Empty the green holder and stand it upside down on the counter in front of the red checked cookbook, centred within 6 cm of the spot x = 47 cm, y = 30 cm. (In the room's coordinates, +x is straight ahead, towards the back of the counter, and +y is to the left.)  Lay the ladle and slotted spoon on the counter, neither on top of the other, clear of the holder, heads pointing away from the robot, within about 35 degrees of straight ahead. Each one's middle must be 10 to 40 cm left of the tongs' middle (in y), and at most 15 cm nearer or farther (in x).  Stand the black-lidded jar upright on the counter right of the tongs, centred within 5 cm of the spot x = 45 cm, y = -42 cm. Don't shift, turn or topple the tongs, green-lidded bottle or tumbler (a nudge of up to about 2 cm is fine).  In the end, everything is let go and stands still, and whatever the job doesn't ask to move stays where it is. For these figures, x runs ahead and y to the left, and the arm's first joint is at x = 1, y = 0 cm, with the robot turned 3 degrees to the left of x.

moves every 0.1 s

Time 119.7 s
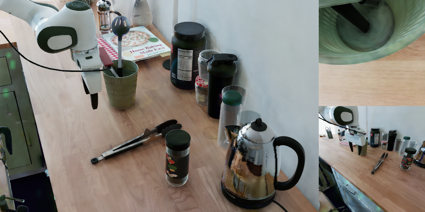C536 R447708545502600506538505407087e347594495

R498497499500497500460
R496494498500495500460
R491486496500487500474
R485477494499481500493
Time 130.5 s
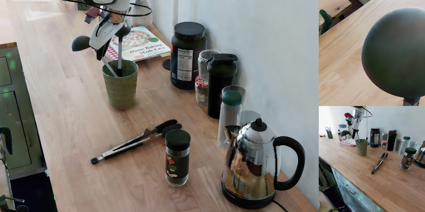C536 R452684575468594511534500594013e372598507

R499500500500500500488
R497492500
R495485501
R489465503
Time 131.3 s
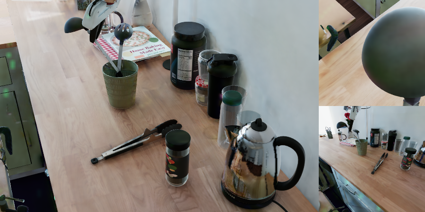C536 R446664576466594510533501594013e369597505

R476425507500502498490
R482436499499506498490
R488445493498510498490
R497459481496515498490
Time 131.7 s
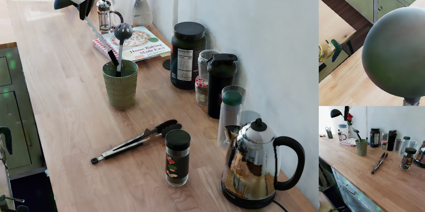C536 R441645575468594511538502592013e365596503

R504468471494519498490
R510477461493522498490
R513482456493524498490
R510487467495519498490
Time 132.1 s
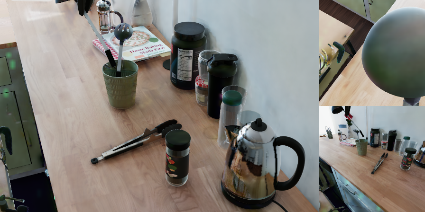C536 R444638564472595509556508582013e363595500

R509488467495519498490
R509487465494520498490
R507490473495516498490
R508488469495518498490
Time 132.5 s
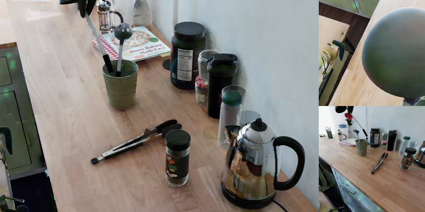C536 R447635555474596508570513571013e362595498

R510487465494521497490
R508489473495517498490
R509490472495518498490
R510491473495520499490
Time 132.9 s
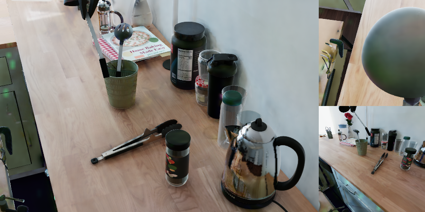C536 R450633545477597506581516556013e361595497

R513495475493524500490
R515498477493526502490
R517502483493526504490
R519506489493526505490
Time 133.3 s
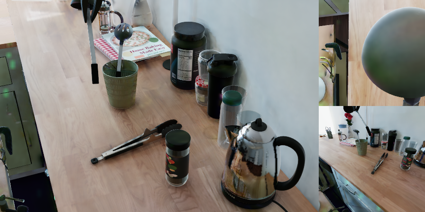C536 R452633538475597505592522533013e363595497

R521509493493526506490
R522510495493526506490
R522509496494527506490
R522508497495527506490
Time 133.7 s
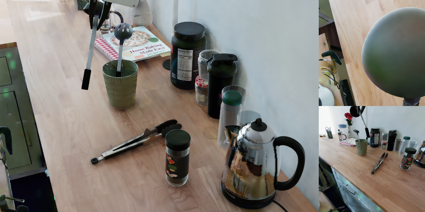C536 R457637535470596503595529506013e369596500

R521507498495527506490
R521507499496527506490
R521507500496527506490
R521507500496527506490
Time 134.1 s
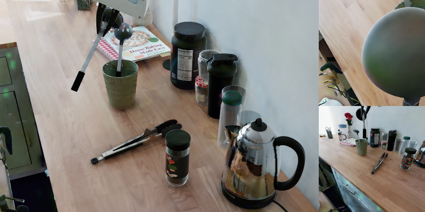C536 R462640532466594504591534478013e375598502

R521507499496527507490
R521507499496527507490
R521511500496527507490
R521515501496527506490
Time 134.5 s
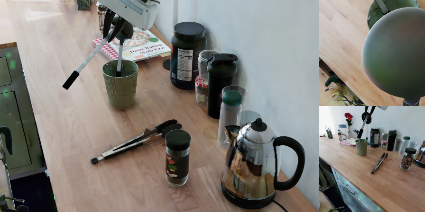C536 R467644530461592508580538453013e382600503

R519525504498527507490
R518534506499527507490
R515528506500520504490
R513534508501518503490
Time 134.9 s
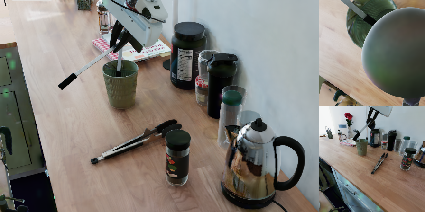C536 R471652530456589513564542436013e387603504

R511539510503518503490
R510544511503519503490
R509549510504519503490
R508551510504520503490
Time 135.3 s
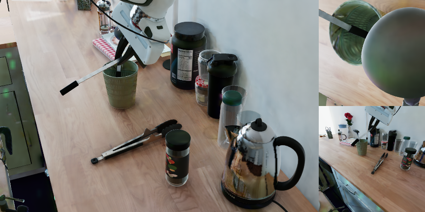C536 R473665531454587520552544427013e388604504

R507551510504520503490
R505538509503516502490
R505538509503516502490
R506539509503517502490
